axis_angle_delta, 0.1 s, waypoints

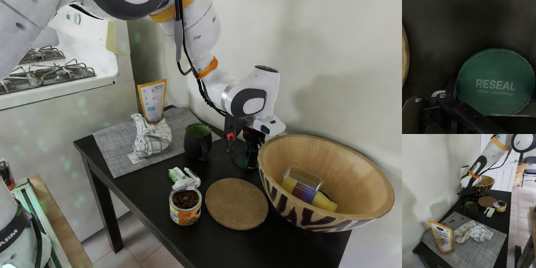R 660 -129 -1, 0 -1 -100, 80 60 -1, 89. Camera 92 -423 513, 61 58 -54, 71 -70 5

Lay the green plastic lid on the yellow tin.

rotation: 0.19 -0.04 -0.98 0.5; gripper: 8.9
